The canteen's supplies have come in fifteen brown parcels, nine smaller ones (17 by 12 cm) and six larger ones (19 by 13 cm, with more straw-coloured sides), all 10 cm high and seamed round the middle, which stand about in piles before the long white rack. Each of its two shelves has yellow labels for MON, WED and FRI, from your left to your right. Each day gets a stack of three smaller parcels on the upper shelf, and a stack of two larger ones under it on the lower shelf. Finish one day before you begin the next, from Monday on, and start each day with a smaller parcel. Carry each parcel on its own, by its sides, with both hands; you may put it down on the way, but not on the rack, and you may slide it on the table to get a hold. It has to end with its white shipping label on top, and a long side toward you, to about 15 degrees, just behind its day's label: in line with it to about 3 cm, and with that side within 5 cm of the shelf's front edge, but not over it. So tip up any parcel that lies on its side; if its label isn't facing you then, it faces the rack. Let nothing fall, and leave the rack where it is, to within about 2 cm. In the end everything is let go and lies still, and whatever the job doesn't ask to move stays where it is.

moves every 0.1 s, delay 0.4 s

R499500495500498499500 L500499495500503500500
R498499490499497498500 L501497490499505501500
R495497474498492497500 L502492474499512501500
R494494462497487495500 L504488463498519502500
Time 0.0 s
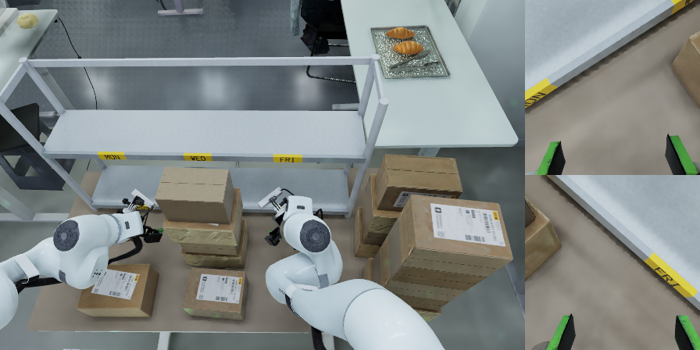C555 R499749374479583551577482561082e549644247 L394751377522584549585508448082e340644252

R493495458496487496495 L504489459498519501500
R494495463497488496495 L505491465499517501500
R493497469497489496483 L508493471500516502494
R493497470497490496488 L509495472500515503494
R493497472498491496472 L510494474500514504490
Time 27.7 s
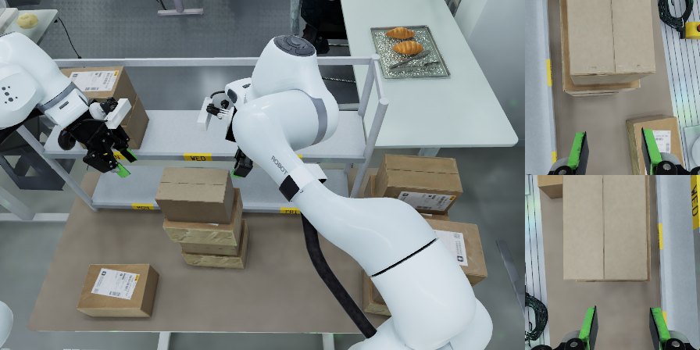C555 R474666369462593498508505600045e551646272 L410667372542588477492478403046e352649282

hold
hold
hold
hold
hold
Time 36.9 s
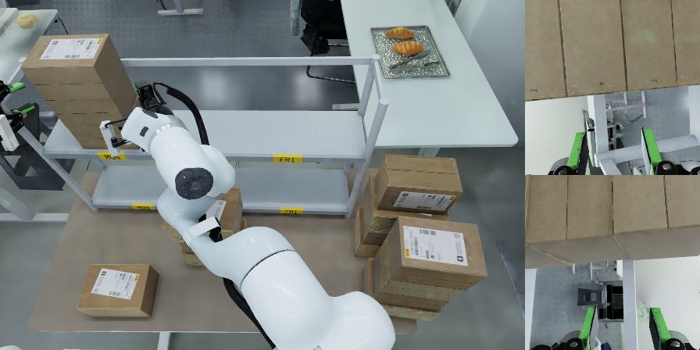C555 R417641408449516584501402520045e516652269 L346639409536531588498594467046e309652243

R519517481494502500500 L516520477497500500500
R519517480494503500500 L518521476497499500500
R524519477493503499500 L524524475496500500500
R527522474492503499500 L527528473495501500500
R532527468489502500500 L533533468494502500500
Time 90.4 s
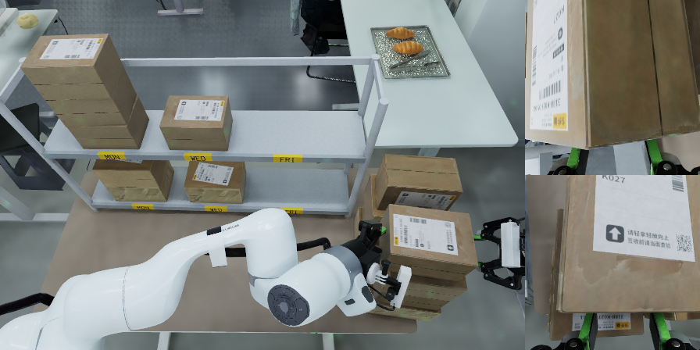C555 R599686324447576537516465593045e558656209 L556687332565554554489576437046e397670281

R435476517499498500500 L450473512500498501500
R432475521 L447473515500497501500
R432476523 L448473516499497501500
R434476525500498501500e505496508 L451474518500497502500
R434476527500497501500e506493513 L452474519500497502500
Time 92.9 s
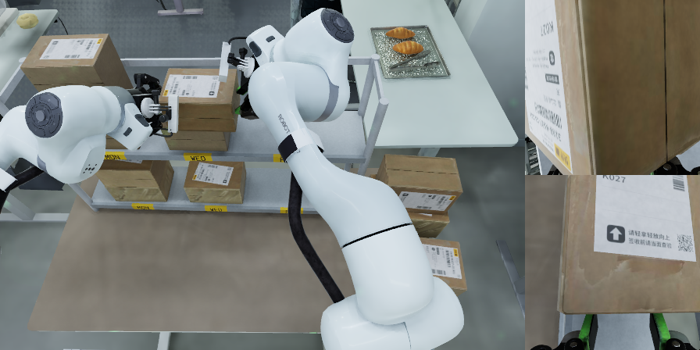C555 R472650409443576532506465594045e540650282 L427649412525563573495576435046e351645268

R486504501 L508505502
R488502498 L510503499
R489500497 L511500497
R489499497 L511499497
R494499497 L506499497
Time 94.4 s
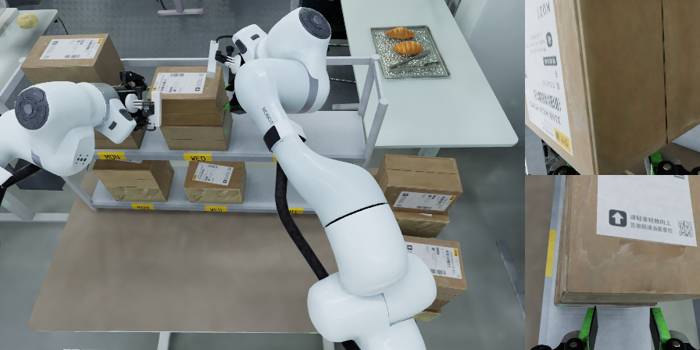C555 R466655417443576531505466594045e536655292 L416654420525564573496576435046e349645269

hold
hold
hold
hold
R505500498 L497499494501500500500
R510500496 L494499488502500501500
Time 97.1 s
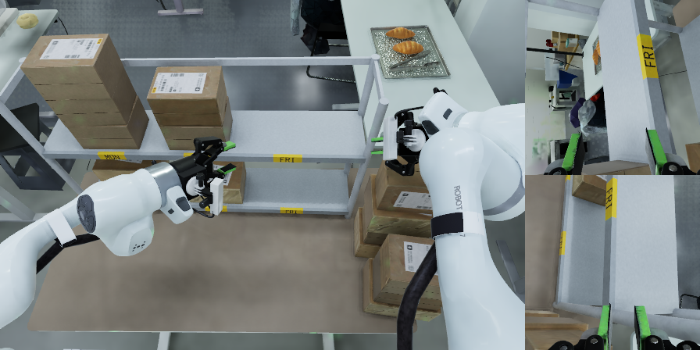C555 R557657374452570552502441581019e553646230 L475664378568537563493589455052e350644262

R559513478506506497500e508509480 L570509489503507497500
R555517480507506497495 L569507490503505497500
R553520480507507496500 L568508490504504497500
R544523483506506496500 L560507492504503498500
R536523486506505497500 L552506493503502499500
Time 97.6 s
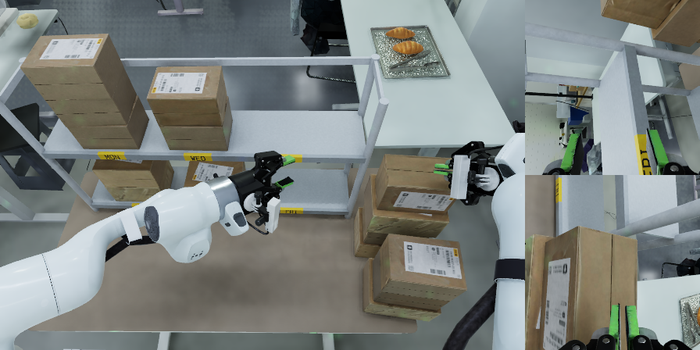C555 R589662361462567564506433574002e553650219 L510670370580529553494591460054e369651275

R523517492504503498500 L535502495
R515511495503502499500 L523501497501501500500
R506502499 L509500500
R503500500 L503501501
L502500499
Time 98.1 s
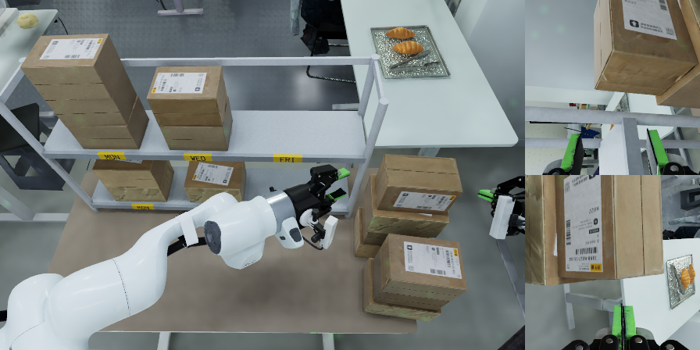C555 R613673351473561575509425565000e554654211 L540675364584523549495594465054e391664279

L502500498
L501500499
hold
hold
hold
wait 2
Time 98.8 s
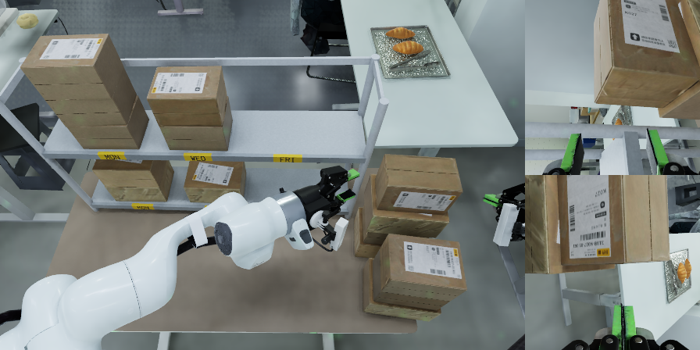C555 R615674350475560576510423563000e554655210 L544675363585522548495594466054e395667280

hold
R500505505 L502505503
R499510510 L503510507500499500500
R499522522500499499500 L507521517
R498530530 L510527523501498499500
R497534533 L512531528
R496532531 L513530526
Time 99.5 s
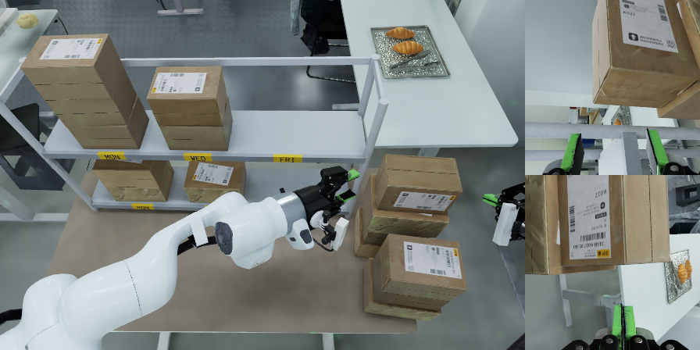C555 R615675351474560576510424564000e554655211 L544676364584523549494594466054e396669281

R494522520 L511520518
R494514513 L508511512
R486505506 L511504502
R479504505e503504492 L513503501
R476502503e501505490 L512501501
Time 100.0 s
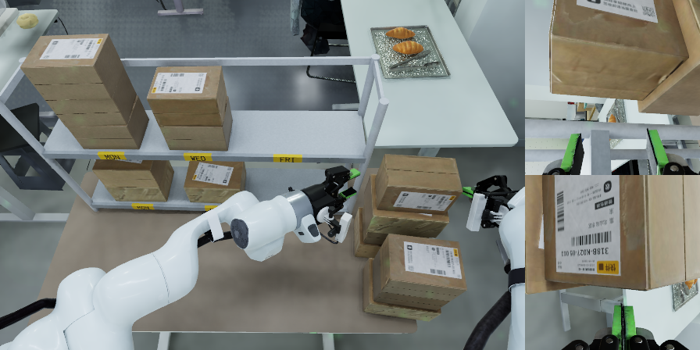C555 R613691365474561575508424564000e559651219 L549692376583522551496594466054e403681288

R479501501 L511500499
R481500500 L509499499
R482500501 L509500499
R484501500 L508500500
R485501500 L508500498
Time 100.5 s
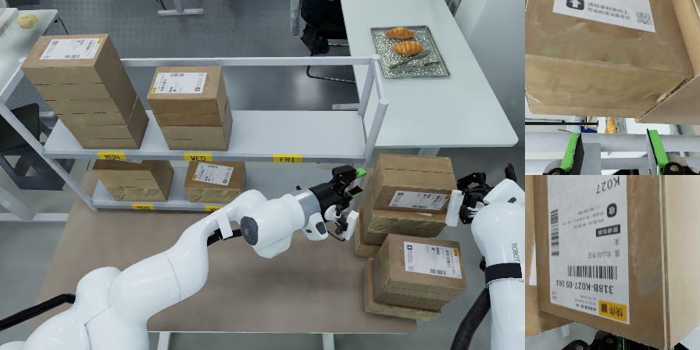C555 R604693369474560576508423564000e560652218 L555694377584522550496594466054e407690292

R485494499 L506494495
R485488499 L503488493
R476476497499497501500 L494476489500500500500
R467470496499497501500 L485469487499499500500
R453465493504497501500 L470465482492498502500
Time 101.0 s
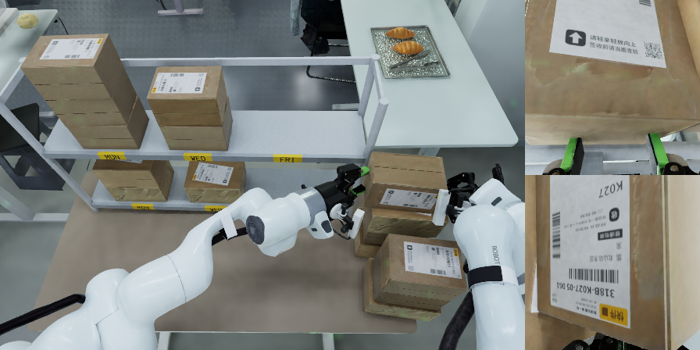C555 R600693370476560576509423563000e557653216 L557694379583522551496594466054e408692291

R444465491509497500500 L461465479486497503500
R437468490515497500500 L454467477479497504500
R437468491518498500500e509528463 L454469478475496503500
R441474493518497500500e518527470 L459473481475497504500
R444475493517496500500 L464475484476498503500
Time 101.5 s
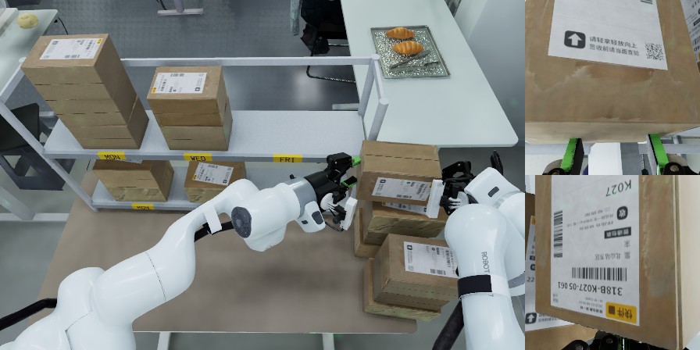C555 R590679369475557578507420560000e555655211 L547680377581527553496591459054e401678288

R448476495516496500500 L468475485477499502500
R449476496515496500500 L469475487478498502500
R447475497514496500500 L468473488480498503500
R446474497514495500500 L467471489482498503500
R448475498510495500500 L470473492486499502500
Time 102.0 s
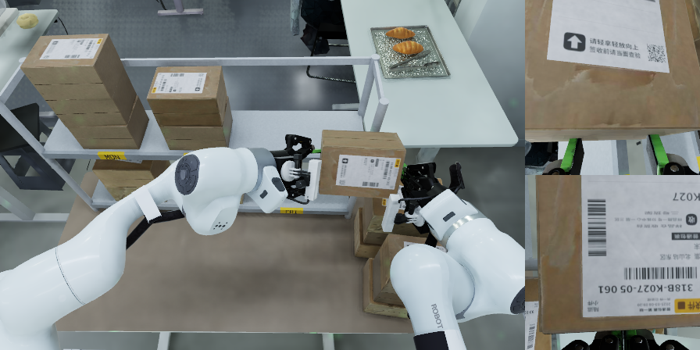C555 R564662365475531592503406533000e559666196 L520665371572556541493565424054e380657280

R451477499507495500500 L473475494491499501500
R464483501503497500500 L486482496495499500500
R472490500 L495488496
R483497498499497500518 L506495496
R487499497499497499518 L510498496
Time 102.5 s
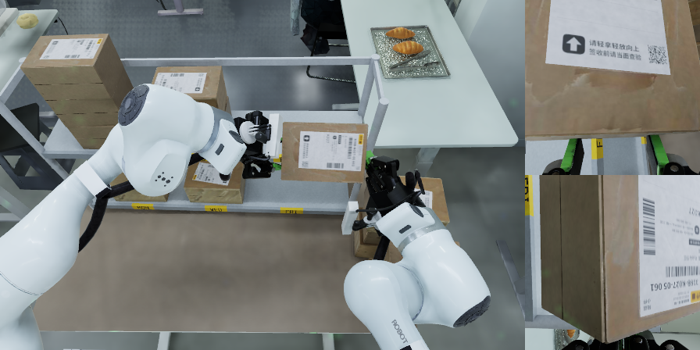C555 R543649365470509595501401510000e571668198 L498651369565572525494537407054e373653281

R487500498500497499536 L511499496
R486500498500497500528 L511498496
R485501499500497500538 L511498496
R485501501500497500530 L511498496
R486501500500498500523 L510497495500501498484
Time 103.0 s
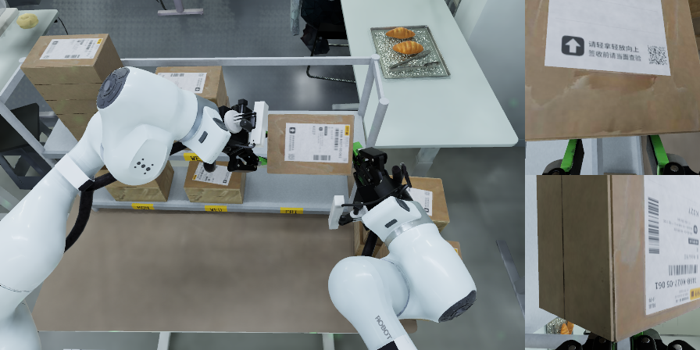C555 R538645366470508595501400509013e570665201 L493648369563574524495535406054e371653281

R485500499500497500515 L509496495500501498484
R486500498499497499506 L509495494500501498467
R486500497 L510496494500501497477
R488500498 L510497495500501497462
R487500498 L510498495500501498468
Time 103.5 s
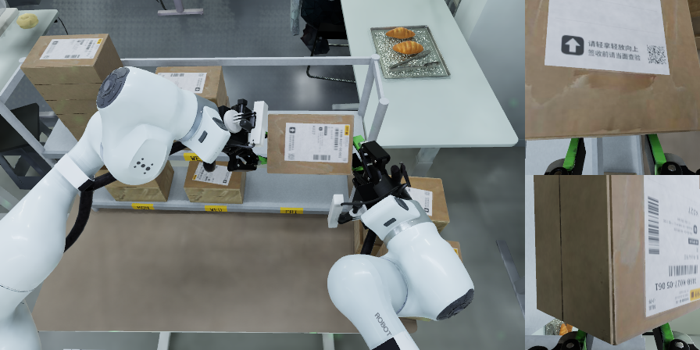C555 R537645367470508595501400508053e571665202 L492648369563574524495535406046e371653281

R487500498 L511499495500502498478
R487500498 L511499495500502498487
R487499497 L511499496
R488499498 L511498496
R488499498e506501502 L511498496
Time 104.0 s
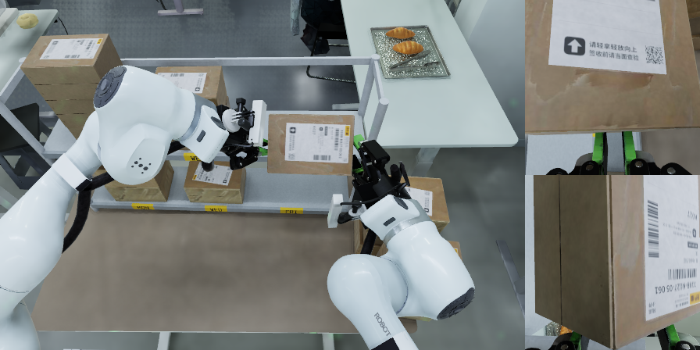C555 R537645367470508595501400509056e570665201 L492647369563574524495535406008e371653281

R488499498 L511498495
R488500497 L511499495
R488500497 L511499495
R488499496 L511499495
R488499496 L511499495
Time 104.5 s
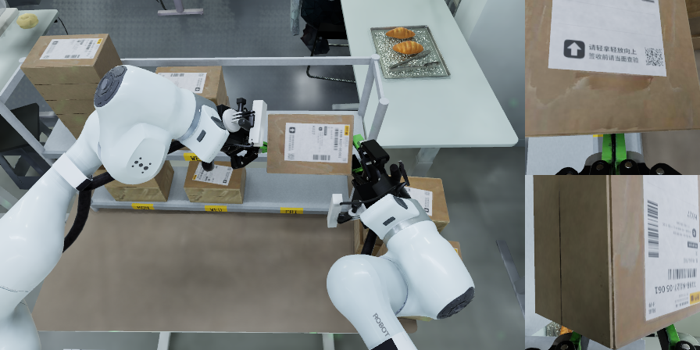C555 R537645367470509595500400509056e570665202 L492647369563574524494535406000e371653281

R488499496 L511499495
R488500497 L511499495
R488500497 L511499495
R483497497 L506496495
R478493498500497500500 L501493495500500499500
R465485500498496501500 L488484497502500500500
R456480502495496501500 L479479498503499502500
R446474505489495500500 L469473500507498503500
R442472508484495500500 L466470502511498504500
R443471511481495501500 L466470505513498504500
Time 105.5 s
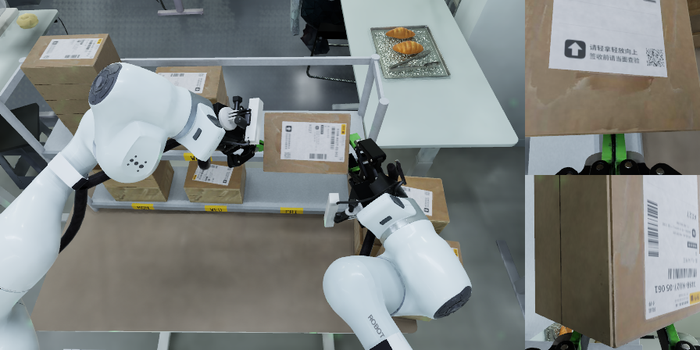C555 R533643368468509594501400510056e567663203 L488644370561575526495536407000e369652280

R444474513480496501500 L468473508514498504500
R447478516479497501500 L471478513514497505500
R449478518479497501500 L472479516514497504500
R450481522481497501500e490478558 L474483519513497504500
R451484524483498501500 L475486522513498503500
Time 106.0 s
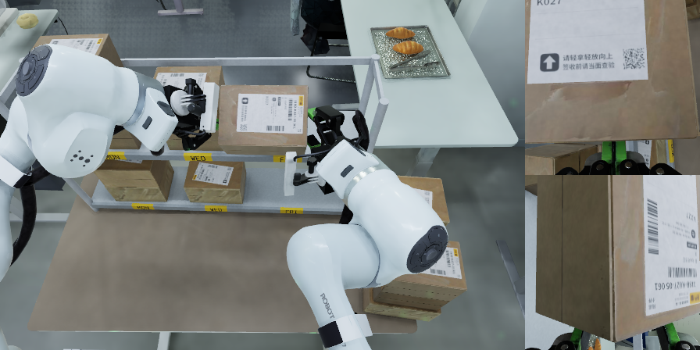C555 R511630373463530588502406533056e549655211 L466630374552574542496551414000e361648275

R452488528485499501500 L475491526511497503500
R451490531487498502500 L474493529509497503500
R450495538491499502500 L473498536507497504500
R449498544495499501500 L472501541505497504500
R452502542 L475507542502497504500
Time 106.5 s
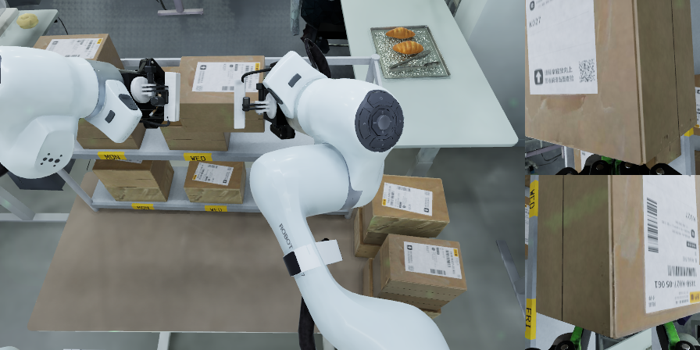C555 R491623386460557572503422563056e542646238 L446621387540566564497570429000e354646270

R457504538 L480508538500498503500
R468506527 L489510527499499501500
R473506519500500501500 L495510519500500500500
R481506510 L503510509
R483506506 L505510507500502500500
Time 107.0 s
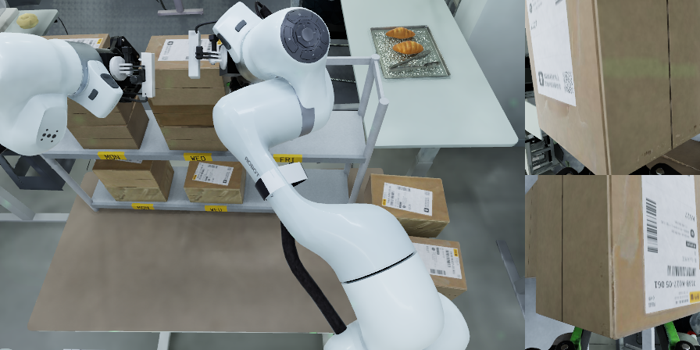C555 R469625410459565564503431572056e539647274 L424622411526563573497576435000e354647275

R487505502 L509509502
R489503499 L511506499
R490502498 L512505498
R490501497 L512504497
R495500497 L507503497
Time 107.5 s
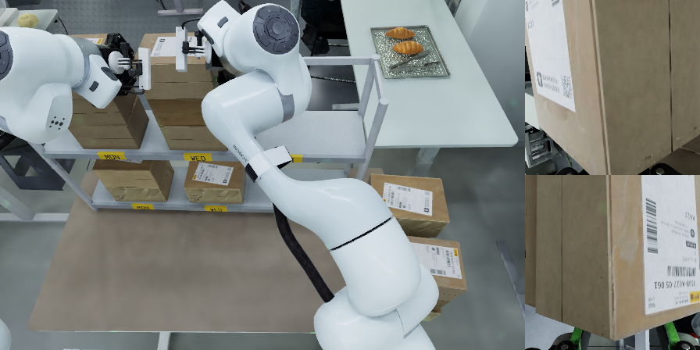C555 R464629418460566564504431573056e537652286 L419626418523564574497576435000e355648279

R500500497 L502503497
R504499497 L498503498
R508499498 L495503499
R508499499 L494501500
R507500499 L494500500
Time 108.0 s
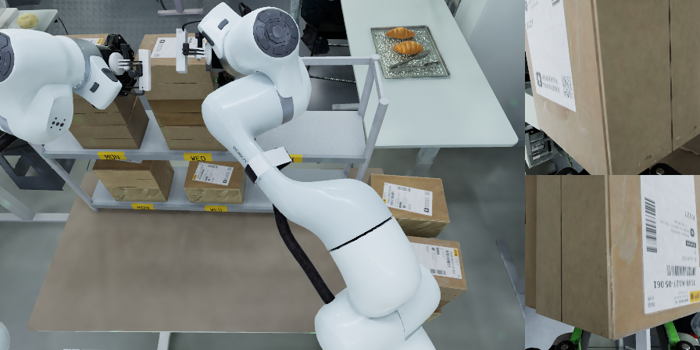C555 R464630418459565564504431572056e537651285 L419627418524564574497576435000e355648278

R503500499 L498500499
R502500499
L502501500
hold
hold
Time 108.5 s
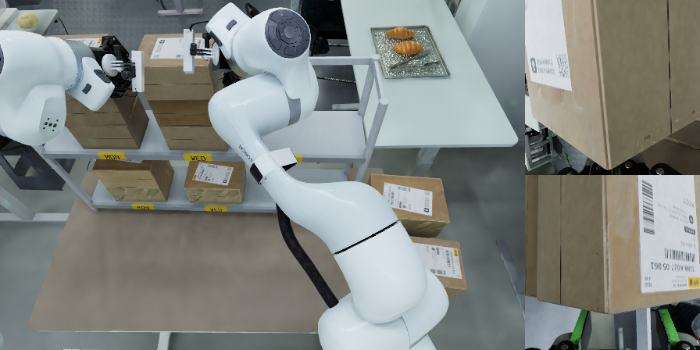C555 R467630417458565564504431572056e538650283 L416628418524564573497576435000e353647277

hold
hold
hold
hold
hold
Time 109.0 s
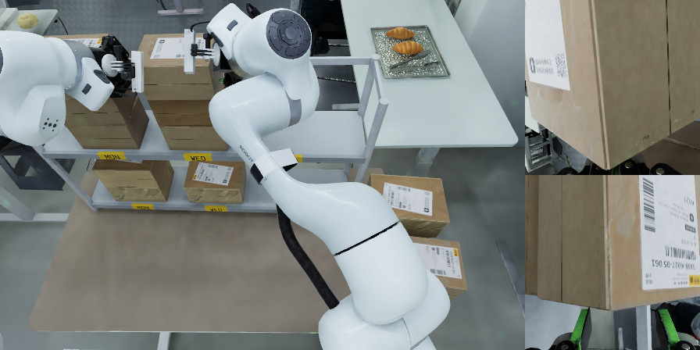C555 R467630417458565564504431572056e538650282 L416628418525564573496576435000e353647277

R504501498 L498501496
R508502497 L495502492501501500500
R518506492499500500500 L490505482502502499500
R526510488497500500500 L486509475502503499500
R534513484497500500500 L490513469503504499500
R536515482496500501500 L496514469503504498500
R538517480496500501500 L506517471502505498500
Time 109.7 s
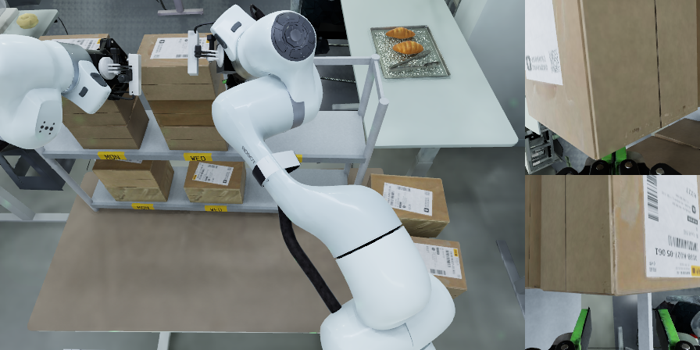C555 R470630416458565564504431572056e539648278 L415628416526563573496576436000e350646273

R539517480496499500500 L511518474502505497500
R542519477495499500500 L524520475502506496500
R546521475495500500500 L533524475502507496500
R552523472495500501500 L545527477502508495500
R553525470495499501500 L551528478502508494500
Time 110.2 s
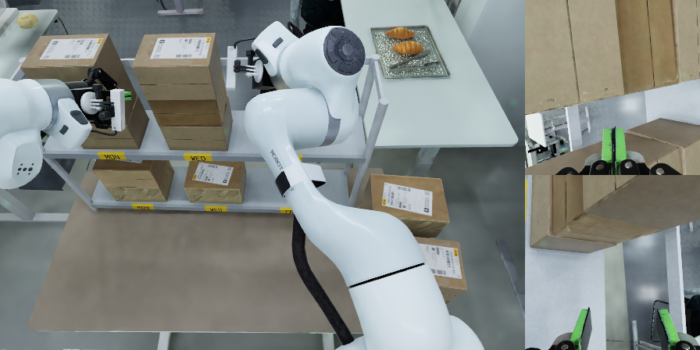C555 R488637407458568560505436577056e541644262 L412635401535559573494579439000e338644257

R555526470494499501490 L557530481501508494514
R555526471494499501490 L559529482501508494507
R553526472495499501484 L561527486501508494510
R553526473496500502492 L561528487501508494500
R551526475495500502484 L561528487501508495512
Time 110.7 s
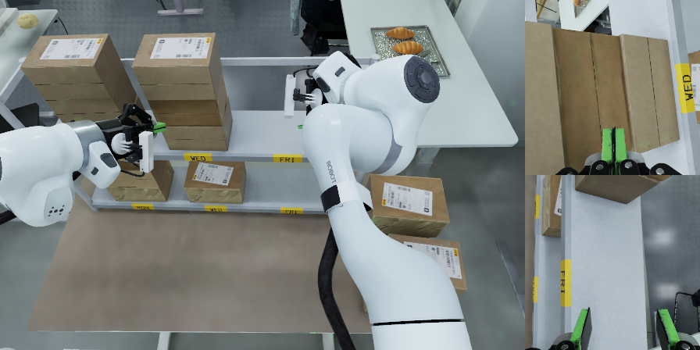C555 R515649393457573553506444582055e542644245 L433649387550554568492581442002e335644252

R551525477495499502491e512502490 L561527487502507495507
R552524480495499502483e513500497 L561527487502507495512
R553525481494499502491 L561527487501507494506
R553526481494499502483 L562527486501507495513
R553525484494500502492 L562526487502506496508
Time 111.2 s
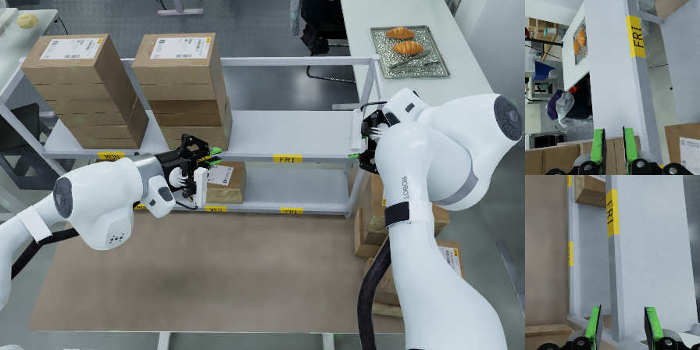C555 R544663378455576547508452587033e544645235 L465664378565547560492583444018e343644259

R553526485495500502486 L562526487502505496511
R553525485495499502493 L562525487501505495505
R555525484494499502490 L563526486501505496507
R555525485494499502500 L562526488501504497500
R554525485495499502500 L564524486501504497500
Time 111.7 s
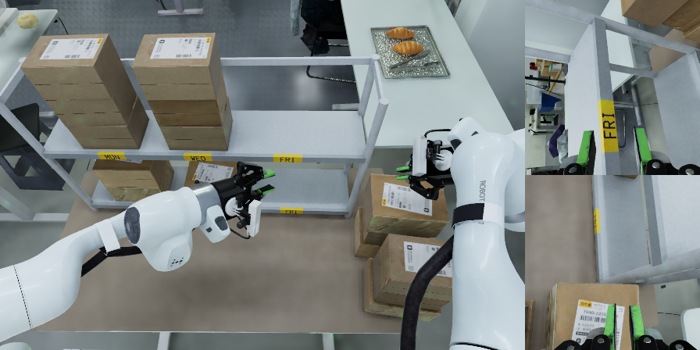C555 R573676367451577540511460591011e549645236 L497680368575540553492585447034e361647269

R553525485495499502500 L564524487501503497500
R547522486495499502500 L555522491501502498500
R541518489496499502500 L549519491502501498500
R527511493 L532511494
R517507496498499501499 L521507498
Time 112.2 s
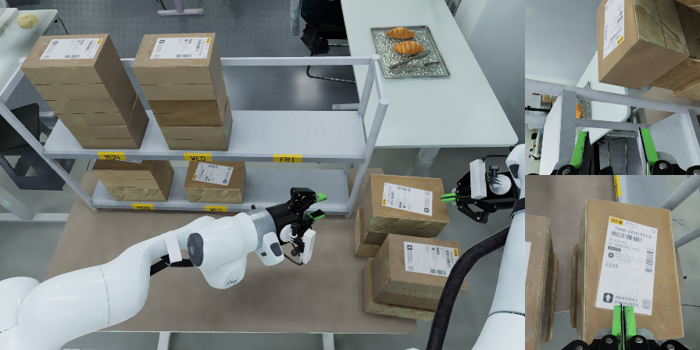C555 R602690357447578533513469594000e556644247 L529694358582534546493586449042e384658276

R505502499 L508501501
R502500501 L503500501
hold
hold
hold
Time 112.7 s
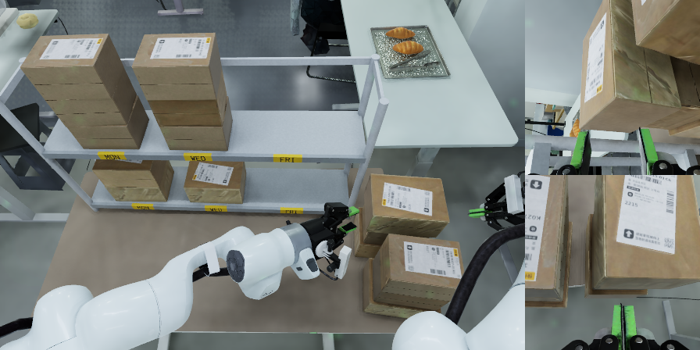C555 R617698352444578530513473595000e561645257 L547702354583531546494587451042e400670275

hold
hold
hold
hold
hold
hold
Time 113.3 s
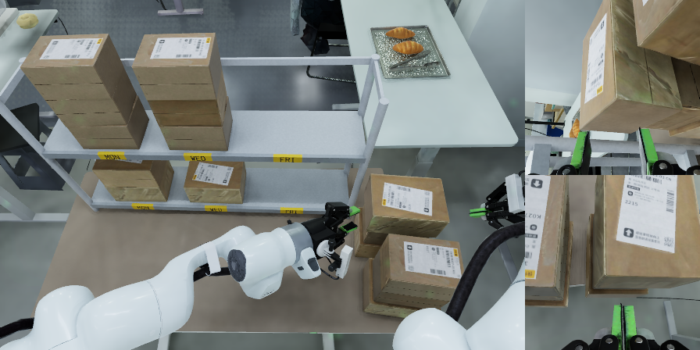C555 R618698352444578529513474596000e562645258 L548702354583532546494587451042e400671275

R499507503 L502506505
R499514505 L503512510
R498532512 L507525522500501500500
R496543516500499499499 L511533529
R493545516 L513534531
R493539514 L514530524
R491523508 L515517511
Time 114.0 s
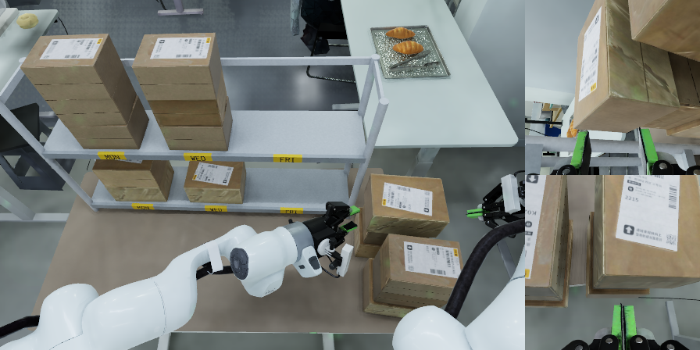C555 R617704354444578528513475596000e562645260 L549708357583533546493586450042e403675279

R489514505 L513508508
R484504504 L515501502
R480501502 L518500500
R482500501 L516500499
R486501500 L512499500
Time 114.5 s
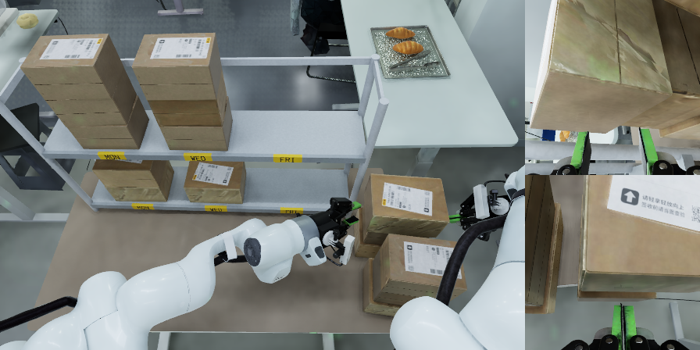C555 R614721360444579527511475596000e562645263 L555721368583532545494587450042e408689288

R485495500 L507493497
R486489500 L505487495
R483476499 L502474492499500500500
R481468498 L499465490
R480473497499499501499 L498470488
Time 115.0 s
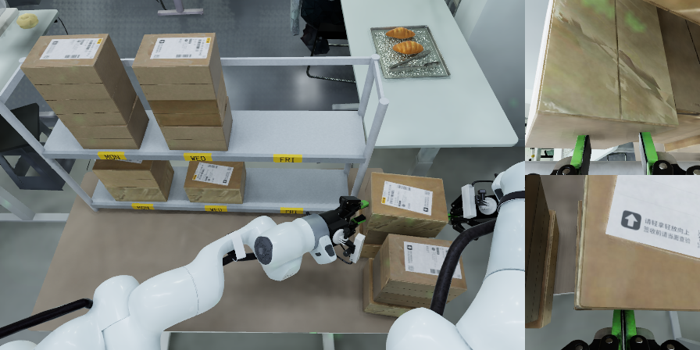C555 R609721361446580528512474596000e560645258 L561722370583533546493587451042e411696288

R481483498 L499482489500500500500
R484495500 L503494491
R486498501500498502499 L505495492
R487499501500498503499 L505496492
R486499501500498503499 L505496493
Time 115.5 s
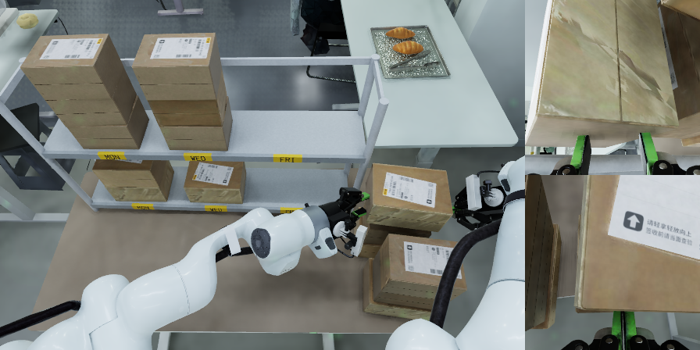C555 R607709360448580528512475596000e559644255 L558710369582534547493586450042e409690287

R486499501500499503499 L505496493
R486498501 L505496493
R486498501 L505496493
R486498501 L505496492
R486498501 L505496492
R486498501 L505496492
R486498501 L505496492
R486498501 L505496492
R486498501 L505496492
R484493500 L503490491
R481488499500498501499 L500485490
R472475495500498499499 L491473486501499499500
R465468492499498498499 L483466482501497500500
R451463488499499497499 L469461476500495501500
R442465486499499495499 L460462474500494502500
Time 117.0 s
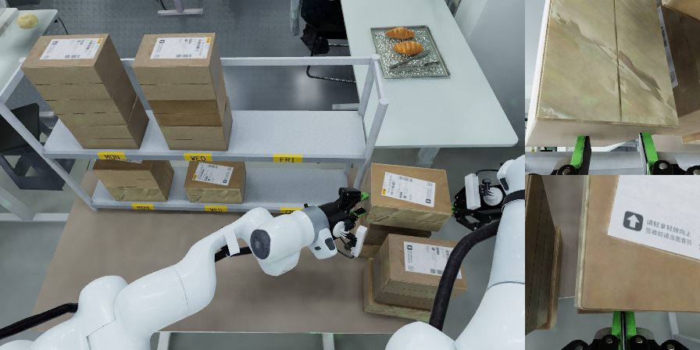C555 R606708359448581528512474596000e558644253 L558709369581534547493586450042e408687285

R435475489500499494499 L453473477500494503500
R435484491501500494499 L454482479500494502500
R435499496504500494499 L455495484501495502500
R433504499507501494499 L454501488501496501500
R429514500510502495499 L451510492501496501500
